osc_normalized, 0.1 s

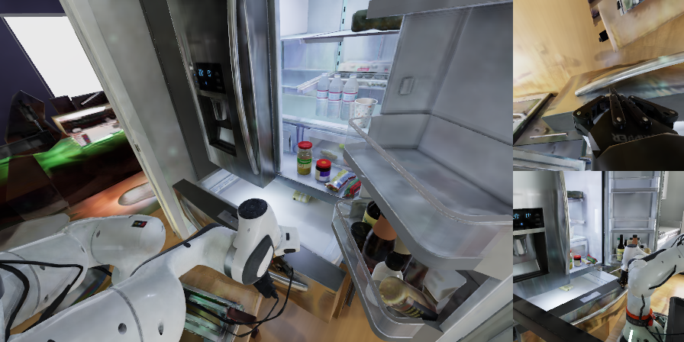R 205 -353 199, 18 -11 -98, 48 88 -1, 0. Camera -153 -471 863, 75 34 -57, 35 -93 -9

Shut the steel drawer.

[0.142, -0.024, -0.001, -0.005, -0.005, -0.001, 1.00]
